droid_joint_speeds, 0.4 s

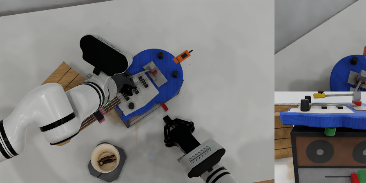R joints 17 104 -16 75 113 71 135, 303 -112 47, 85 33 -42, 36 -93 0, 0. L joints -61 -92 136 98 -46 -59 -37, 400 -25 188, 40 -42 -82, -73 -69 0, 0. Camera 109 15 1037, 28 -6 -96, -22 -97 0

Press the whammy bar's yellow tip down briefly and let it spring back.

[0.00, 0.00, 0.00, 0.00, 0.00, 0.00, 0.00, 1.00, 0.03, -0.03, 0.03, -0.04, 0.04, 0.04, 0.01, 1.00]
